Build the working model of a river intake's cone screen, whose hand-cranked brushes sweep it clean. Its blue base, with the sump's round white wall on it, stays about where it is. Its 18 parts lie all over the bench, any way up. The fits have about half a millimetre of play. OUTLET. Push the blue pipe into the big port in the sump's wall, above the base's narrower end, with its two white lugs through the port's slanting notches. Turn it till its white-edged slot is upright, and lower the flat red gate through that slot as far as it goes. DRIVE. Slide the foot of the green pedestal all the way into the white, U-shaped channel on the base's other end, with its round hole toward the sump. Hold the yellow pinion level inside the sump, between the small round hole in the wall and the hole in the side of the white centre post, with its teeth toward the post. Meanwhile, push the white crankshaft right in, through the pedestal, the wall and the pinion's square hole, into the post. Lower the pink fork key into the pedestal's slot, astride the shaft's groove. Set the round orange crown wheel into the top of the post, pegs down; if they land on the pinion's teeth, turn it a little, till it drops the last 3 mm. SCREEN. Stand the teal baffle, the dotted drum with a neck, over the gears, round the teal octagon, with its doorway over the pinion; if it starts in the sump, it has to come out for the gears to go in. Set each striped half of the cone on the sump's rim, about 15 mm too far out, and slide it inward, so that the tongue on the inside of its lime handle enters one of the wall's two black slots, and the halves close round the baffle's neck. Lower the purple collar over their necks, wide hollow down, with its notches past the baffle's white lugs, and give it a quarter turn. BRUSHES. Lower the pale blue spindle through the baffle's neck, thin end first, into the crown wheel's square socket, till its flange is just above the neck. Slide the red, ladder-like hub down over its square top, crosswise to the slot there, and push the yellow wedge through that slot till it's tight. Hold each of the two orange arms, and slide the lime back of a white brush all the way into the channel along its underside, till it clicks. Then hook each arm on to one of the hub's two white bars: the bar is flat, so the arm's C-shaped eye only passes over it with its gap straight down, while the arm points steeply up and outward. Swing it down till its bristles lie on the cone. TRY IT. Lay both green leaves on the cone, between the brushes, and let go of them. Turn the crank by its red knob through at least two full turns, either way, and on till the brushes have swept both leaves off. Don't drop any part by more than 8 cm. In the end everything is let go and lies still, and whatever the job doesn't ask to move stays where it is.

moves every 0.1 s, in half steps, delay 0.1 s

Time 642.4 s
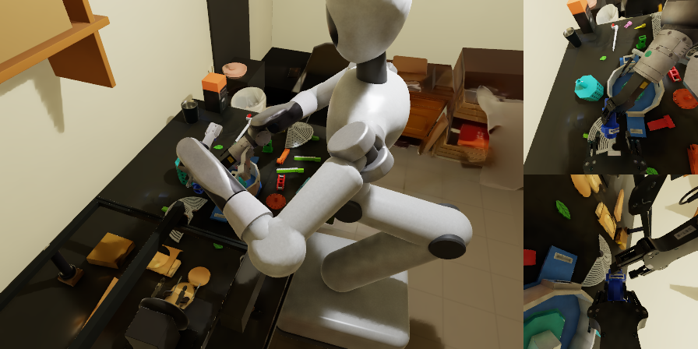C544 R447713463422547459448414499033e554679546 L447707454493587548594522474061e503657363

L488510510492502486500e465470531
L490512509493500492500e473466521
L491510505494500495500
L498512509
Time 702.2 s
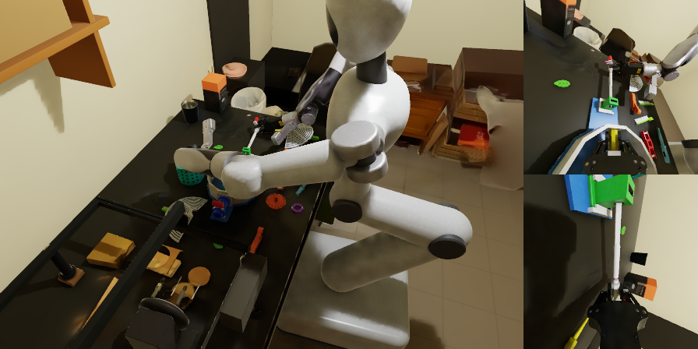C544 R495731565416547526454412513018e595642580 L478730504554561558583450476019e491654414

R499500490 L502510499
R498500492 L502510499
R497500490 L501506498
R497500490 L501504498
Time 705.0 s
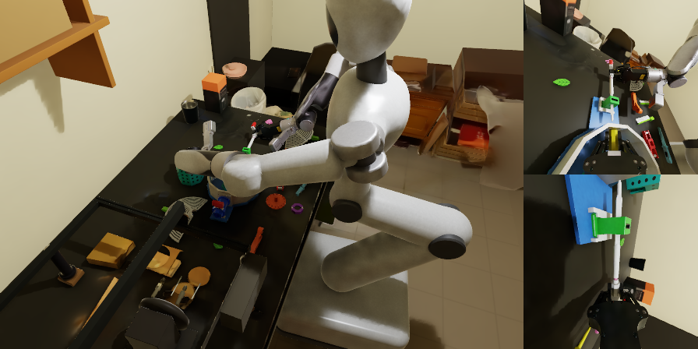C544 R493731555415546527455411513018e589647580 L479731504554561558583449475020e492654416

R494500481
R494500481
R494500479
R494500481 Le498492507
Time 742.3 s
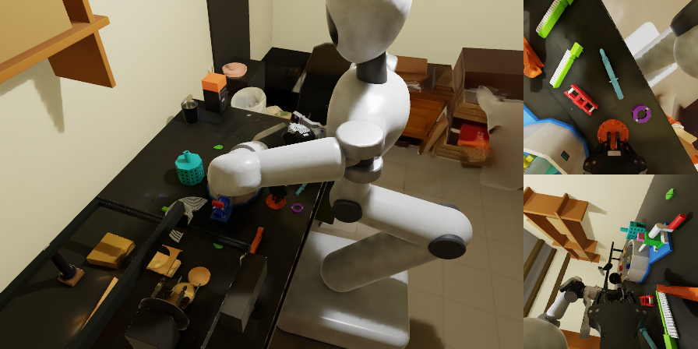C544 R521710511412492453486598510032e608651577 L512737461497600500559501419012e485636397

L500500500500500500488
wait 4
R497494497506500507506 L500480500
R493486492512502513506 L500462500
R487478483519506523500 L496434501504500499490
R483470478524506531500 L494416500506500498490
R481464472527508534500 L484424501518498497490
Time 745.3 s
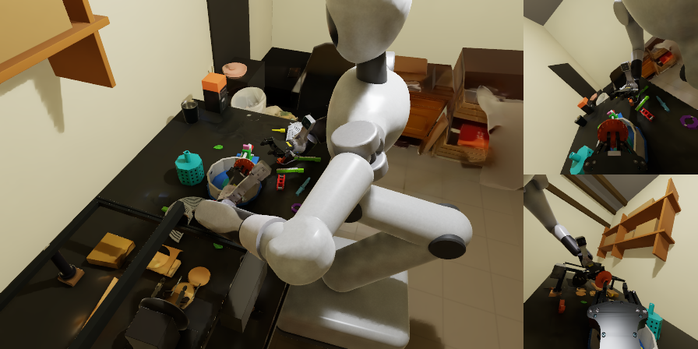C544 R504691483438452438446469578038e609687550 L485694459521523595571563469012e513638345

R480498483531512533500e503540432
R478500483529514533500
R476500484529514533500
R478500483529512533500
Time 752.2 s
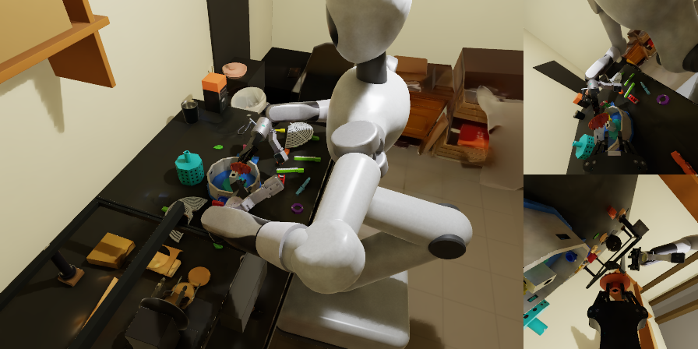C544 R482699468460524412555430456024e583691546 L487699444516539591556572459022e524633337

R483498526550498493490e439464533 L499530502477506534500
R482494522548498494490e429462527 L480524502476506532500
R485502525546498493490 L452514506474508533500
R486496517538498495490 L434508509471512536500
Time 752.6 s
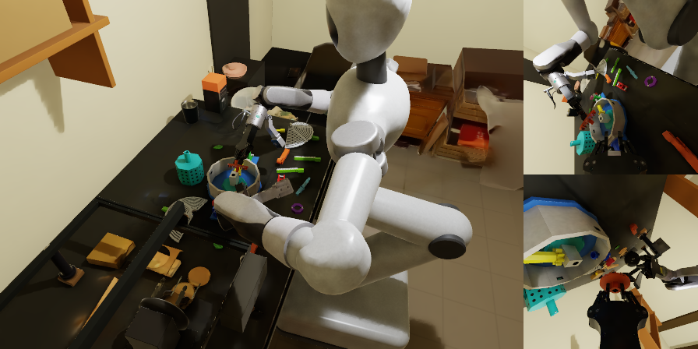C544 R479700474463557426551446433024e572685551 L486706444508557581537574444022e524632337

R487502519534498496490e443428546 L405500509468514539500
R487502519529498498490e452436535 L386496511465516537500e443530540
R485500521522500498490 L384494516465516537500e438536550
R488500516520500498490 L394502521467516535500
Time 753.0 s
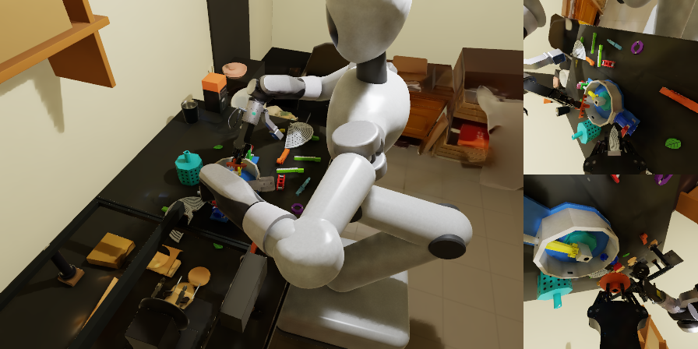C544 R477701476467573440550460423024e561673558 L466707445498577564511564424022e514635343

R491502511518500497490 L414514526467516531500
R492500509516500497490 L426516530467516529500
R489500514522500498490e461446509 L449526532469516524500
R490502515528500496490e452432508 L465530536472516519500
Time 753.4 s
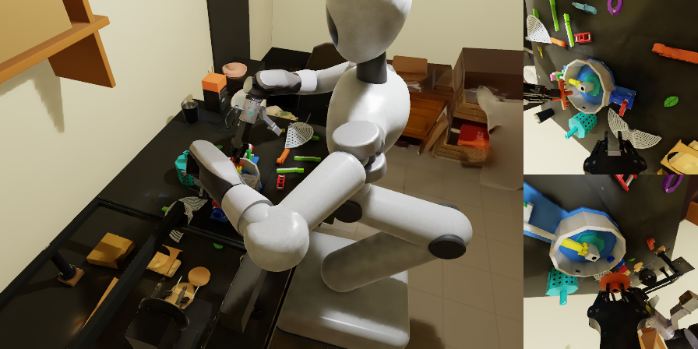C544 R476702478470581450549468419024e554666559 L449711449486589544490543410022e502639356

R484502524536500496490 L478526525477510513500
R482502522540498494490 L483516520484508511500e482518537
R483508520538498493490 L488508508492504507500e492516517
R483516520536500494490e445418475 L499504502
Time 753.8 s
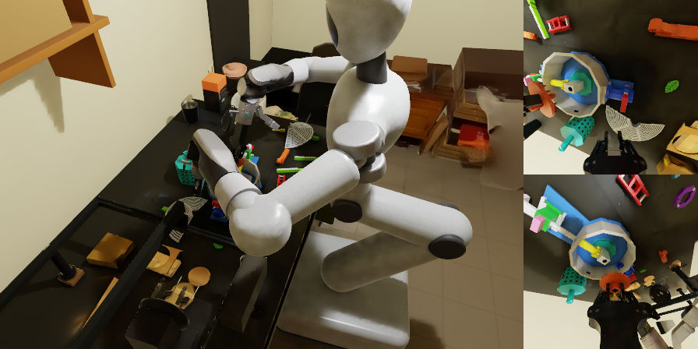C544 R475704482475593472549487414024e544653557 L445715454481593532480529406022e496641365

R486540515526500496490e465450479
R487556512519500501490 L497500497
R497554505508500500490 L497502497
R502540499 L497502497
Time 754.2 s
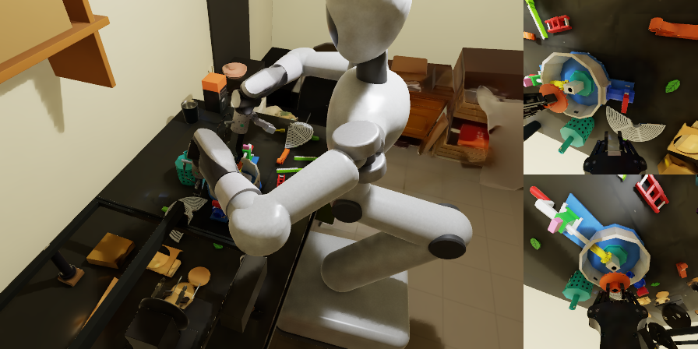C544 R473712484477597488549501413024e537646553 L445715454481593532480528406022e496642366

R501520502e499490502 L497500497
R500506500e497480503
R494496508
R495498506
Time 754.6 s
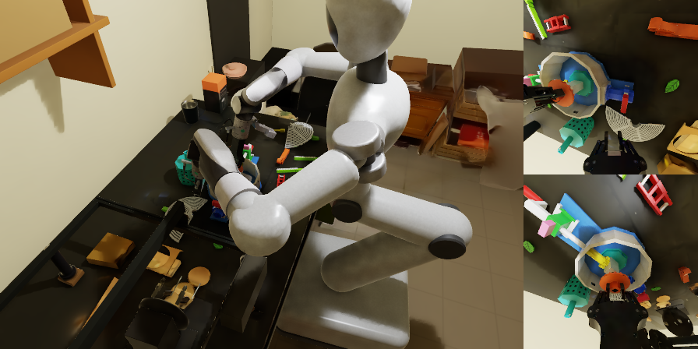C544 R473716484478597488549500413024e536646553 L445715454480593532480528406022e496642366

R497500503
R497500503
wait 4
R501502502
R501502504
R503506503e497474503
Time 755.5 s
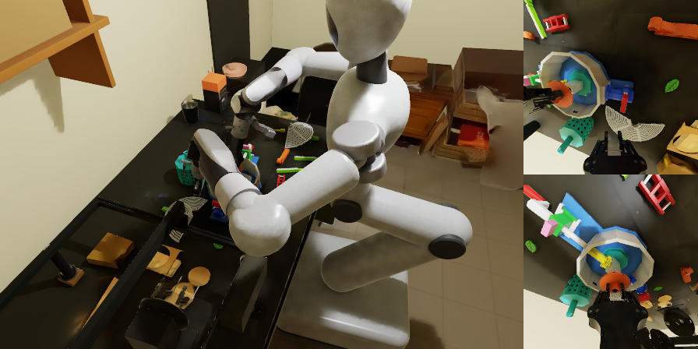C544 R473716485477597488549501413024e537646553 L445715454480593532480528406022e496642366

R504508499e494468502
R499504504
R500504500
R501506498
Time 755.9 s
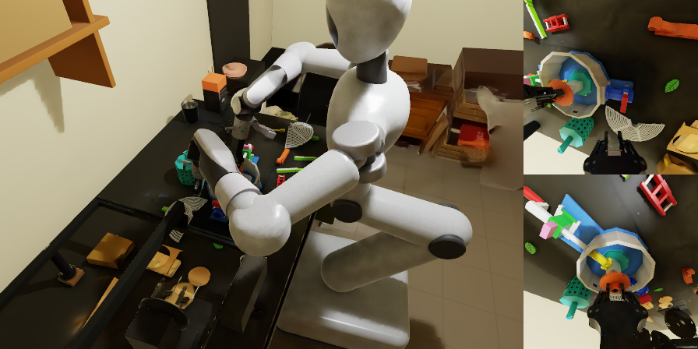C544 R473717485477597488548501413024e536642553 L445715454480593532480528406022e496642366

R501508498e493472498
R501508498e491466497
R499504502
R500506500
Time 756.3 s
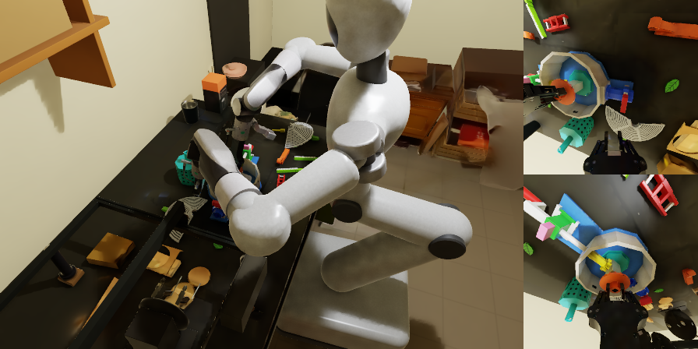C544 R473718485477597488549500413024e535638553 L445715454480593532480528406022e496642366

R502508499
R502508499e494480495
R502508499e492474494
R501504502
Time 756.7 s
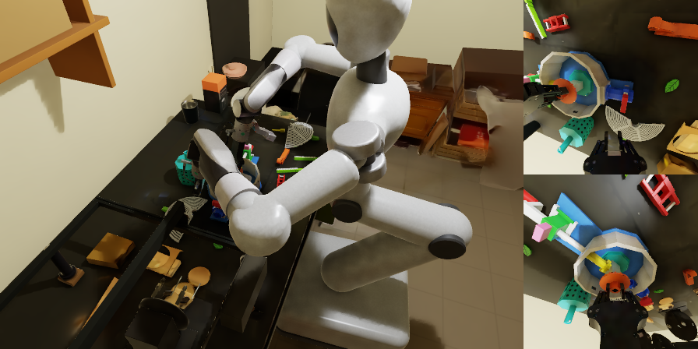C544 R473720485477597488548500413024e535637553 L445715454480593532480528406022e496642366

R501506502
R501508502
R500510500
R502512499e494484493
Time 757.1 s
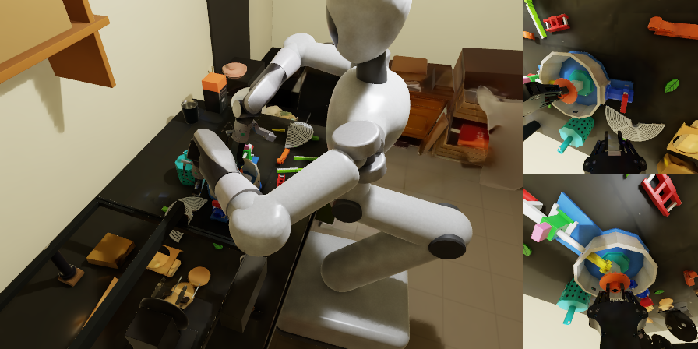C544 R473721485477597488549500413024e534635552 L445715454480593532480528406022e496642366

R502510501e494480493
R501504502
R500506500
R500508500
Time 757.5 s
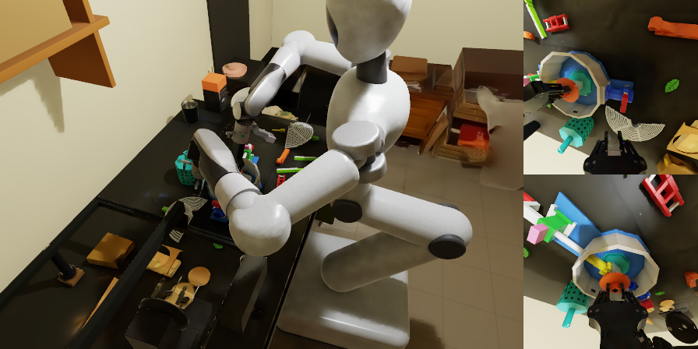C544 R473722485477597488549500413024e534633552 L445715454480593532480528406022e496642366

R502510501
R502510501
R502508499e496488495
R502506499e496488495
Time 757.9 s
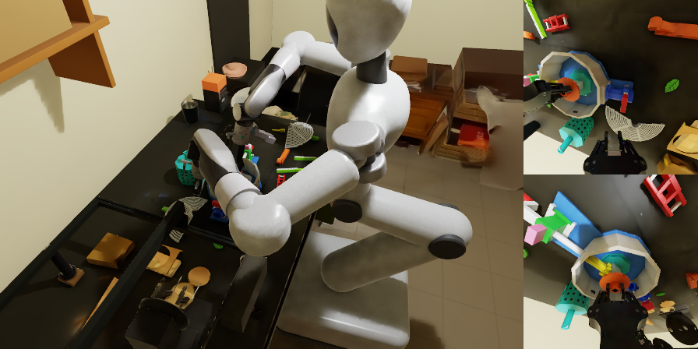C544 R473723485477597488549500413024e533633551 L445715454480593532480528406022e496642366

R500500500
hold
hold
hold
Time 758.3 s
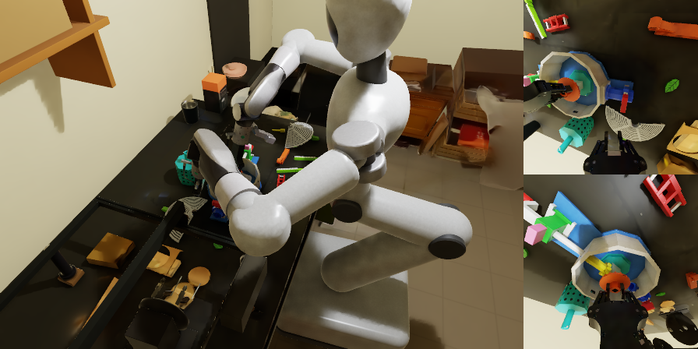C544 R473723485477597488549500413024e533632551 L445715454480593532480528406022e496642366

R500500500500500500514
R500500500500500500512
R500500500500500500510
hold
hold
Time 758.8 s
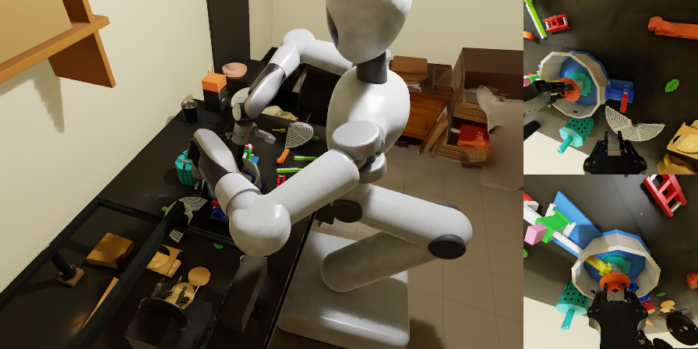C544 R473723485477597488549500413034e533632551 L445715454480593532480528406022e496642366

hold
R505484503
R509466503
R511444507
R511432507
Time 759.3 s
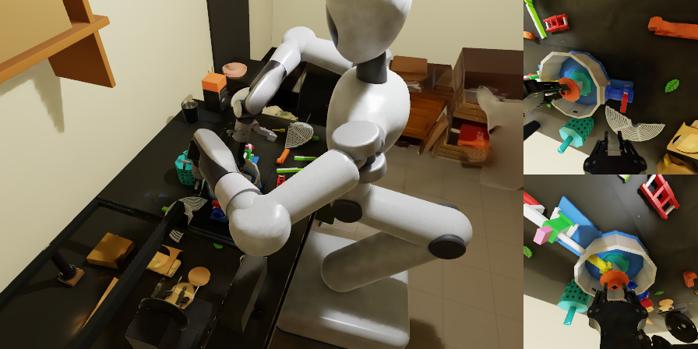C544 R474719486478597488549500413034e534629552 L445715454480593532480528406022e496642366

R495440512499502504500
R481452514498504507500
R461474518496508507500
R444488521495510510500
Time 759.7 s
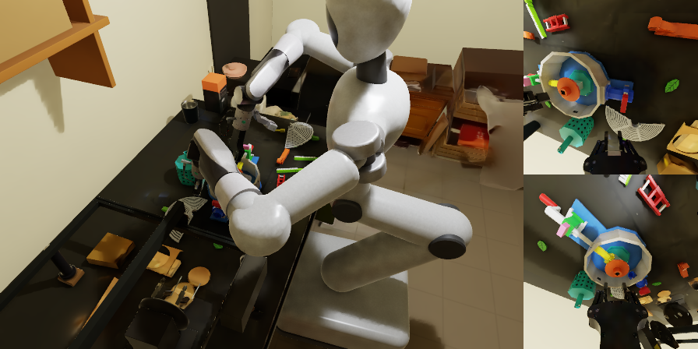C544 R472709488475596488547501412034e536624555 L445715454480593532480528406022e496642366

R419498528494514514500
R405502530492518515500
R399504532492518515500
R395504533492518517500
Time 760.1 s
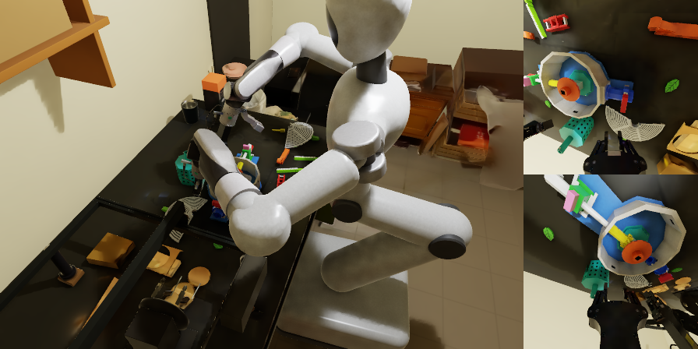C544 R455708494463592487537501407034e535627554 L445715454480593532480528406022e496642366

R408504527492516515500
R423504523493514512500
R446504516496510507500
R463502509497506505500
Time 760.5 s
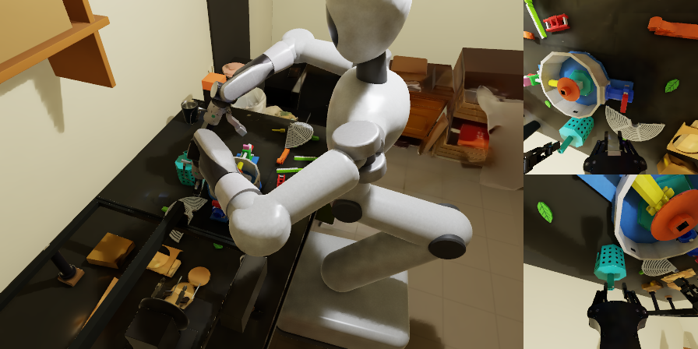C544 R438708500453587487527501404034e532630550 L445715454480593532480528406022e496642366

R482500501e496516495
R496500499e500514500
hold
hold
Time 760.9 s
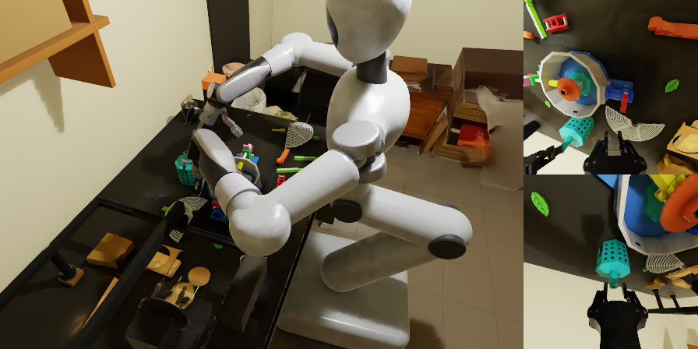C544 R433708501451586488525500403034e531633548 L445715454480593532480528406022e496642366

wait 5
R496508499
R494514500
R493518496
R493518496
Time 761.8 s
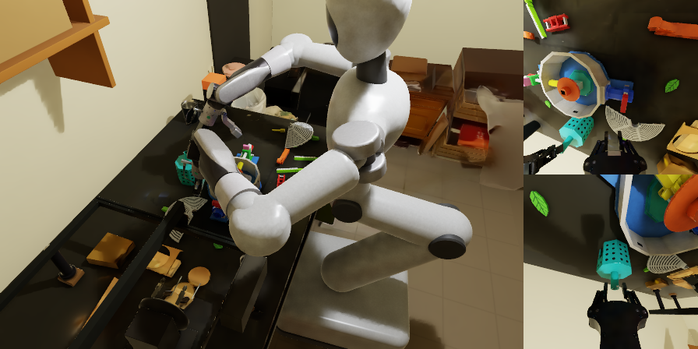C544 R432710501451586488525500403034e531634548 L445715454480593532480528406022e496642366

R493518496
R493518498
R493518496
R491518497
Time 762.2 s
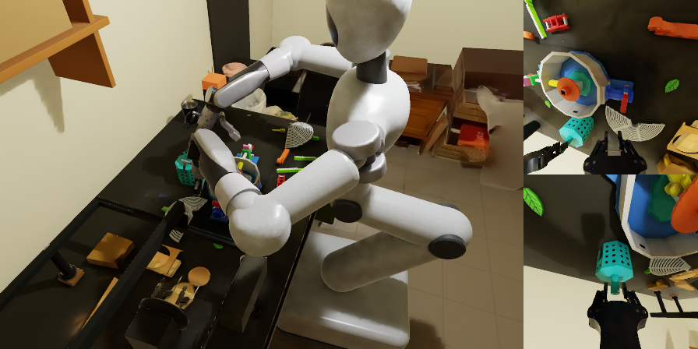C544 R431713501451586488525500403034e530635545 L445715454480593532480528406022e496642366

R491518497
R493518496
R493518496
R493518496
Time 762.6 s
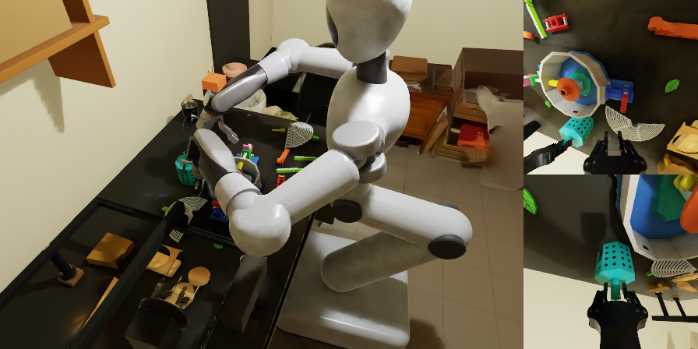C544 R429716500451586488524500403034e529637543 L445715454480593532480528406022e496642366

R495512497
R499506496
hold
hold
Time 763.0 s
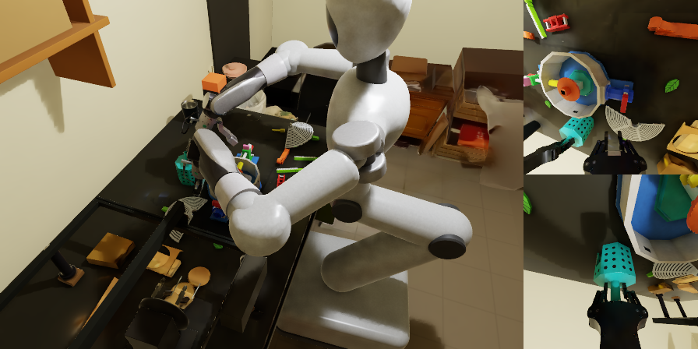C544 R428718500451586488525500403034e528638542 L445715454480593532480528406022e496642366

hold
R499500498500502500466
R500500500500502500466
R499500498500500500479
R499500498500500500480
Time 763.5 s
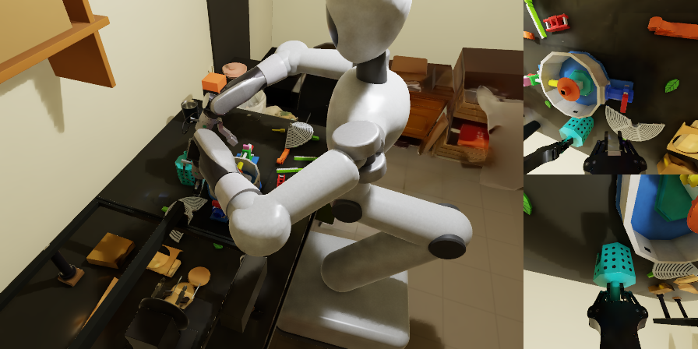C544 R428718500451586488524500403022e528637542 L445715454480593532480528406022e496642366

R499500498500500500480
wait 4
R500480500
R501462502
R498430501
R498414501
R507416494
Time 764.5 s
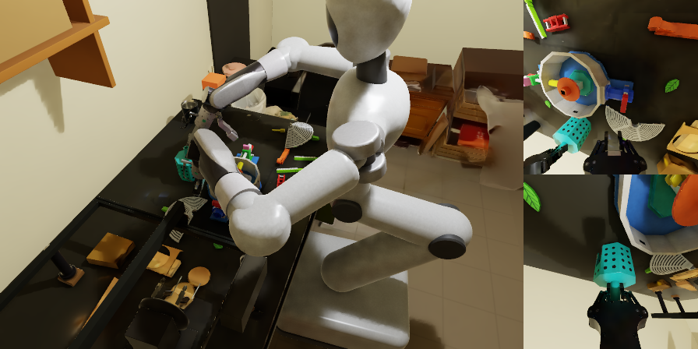C544 R429710500452587488524500403022e528634543 L445715454480593532480528406022e496642366

R516428489
R537444483502502501490
R554456480502504501490
R577460473499506502490
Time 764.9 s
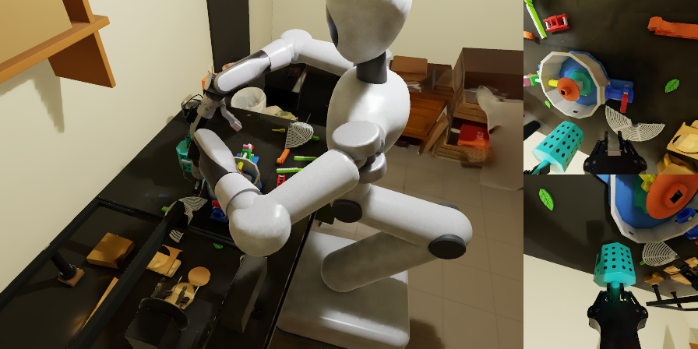C544 R433698498451587490522501403022e530629547 L445715454480593532480528406022e496642366

R593458470499508502490
R603456467498506501490e533502542
R604456465498504501490e530502537
R591462469498498501490
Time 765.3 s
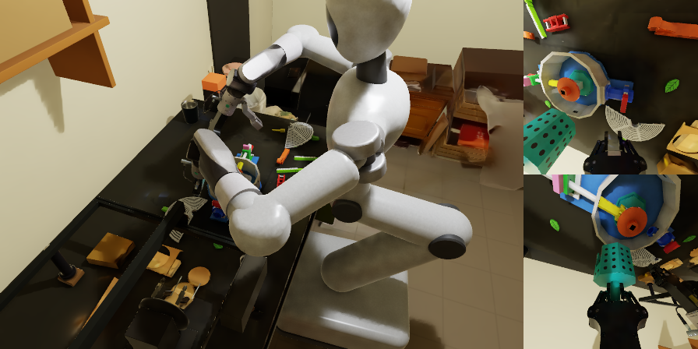C544 R454690491451587493516501401022e537627556 L445715454480593532480528406022e496642366

R577464473498492501490
R557478481499490502490
R545494484501490502490
R527522494501494502490e509496508
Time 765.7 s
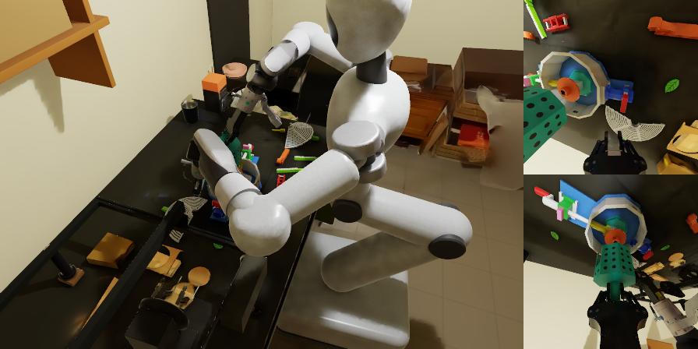C544 R469685485451587489521500402022e541626560 L445715454480593532480528406022e496642366

R514546498e504506505
R505546503
R504540501
R502520499
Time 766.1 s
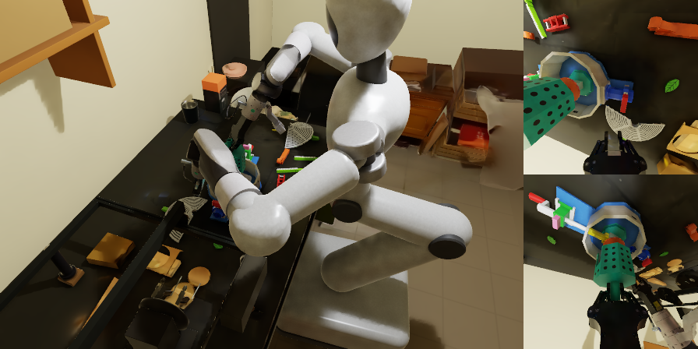C544 R472693485451586489523500403022e542627561 L445715454480593532480528406022e496642366

R502506499
hold
hold
R502500499500498500490
R504502501
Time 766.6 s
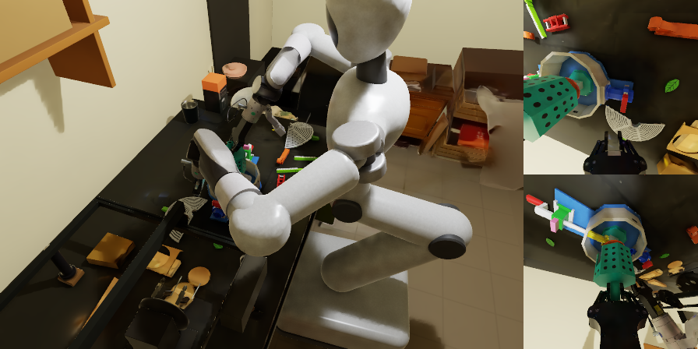C544 R472695485451586488523500403022e542628561 L445715454480593532480528406022e496642366

R503510503
R501518502
R502522501
R501520502
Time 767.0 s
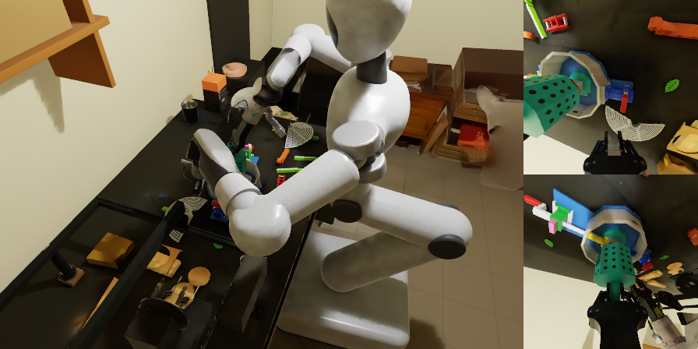C544 R472697485451586488524500403022e542629561 L445715454480593532480528406022e496642366

R501520502
R501520502
R500520500
R500520500
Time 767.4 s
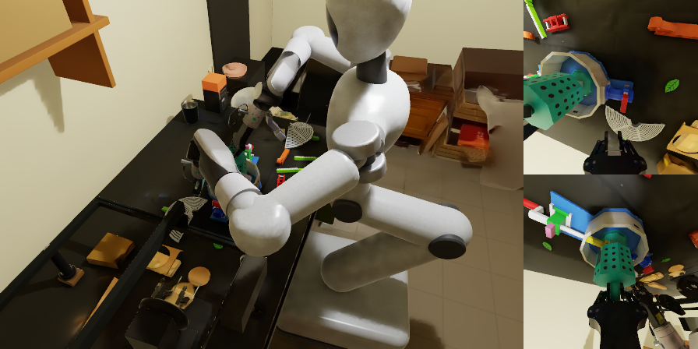C544 R473701485451586488524500403022e542631561 L445715454480593532480528406022e496642366

R500520500
R501520502
R499520502
R499520502
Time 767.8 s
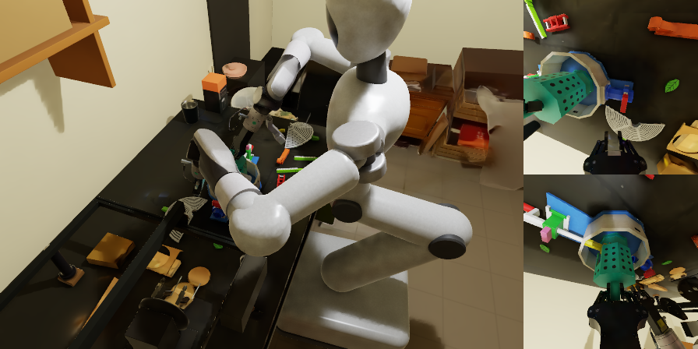C544 R473705485451586488524500403022e542633561 L445715454480593532480528406022e496642366

R500520500
R500520500
R500514500
R500512500
